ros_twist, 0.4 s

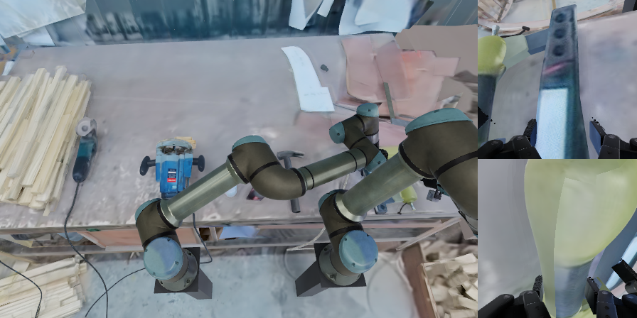R 358 -646 42, 60 40 -70, -4 88 47, 51. L 370 -518 35, -41 -26 -88, -2 96 -27, 64. Camera -188 49 1080, 53 1 -85, -3 -100 -3

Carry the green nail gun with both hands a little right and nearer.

right_twist: {linear: {x: -0.001, y: 0.000, z: -0.002}, angular: {x: -0.01, y: -0.01, z: 0.03}}
right_gripper: {position: 0.068}
left_twist: {linear: {x: -0.001, y: -0.001, z: -0.003}, angular: {x: 0.00, y: 0.00, z: 0.01}}
left_gripper: {position: 0.080}
